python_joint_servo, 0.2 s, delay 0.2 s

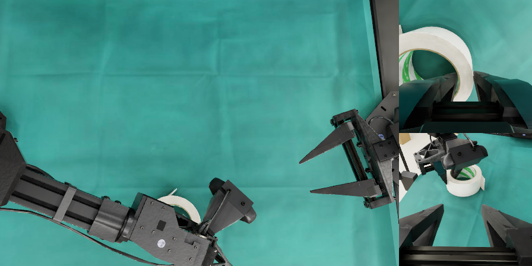R joints 17 -39 80 2 -27 -1, -88 -198 179, -29 92 -26, 95 30 -1, 44. L joints -24 38 -16 -1 69 -70, -200 -1 41, 0 1 -100, -67 -74 -1, 20. Camera -151 1 780, 21 -3 -98, -1 -100 3
right.servo_j([0.297, -0.676, 1.404, 0.032, -0.470, -0.025])
right.gripper.move(0.044)
left.servo_j([-0.414, 0.656, -0.278, -0.025, 1.200, -1.222])
left.gripper.move(0.020)

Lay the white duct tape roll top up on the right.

right.gripper.move(0.046)
left.servo_j([-0.413, 0.610, -0.255, -0.022, 1.191, -1.199])
left.gripper.move(0.000)
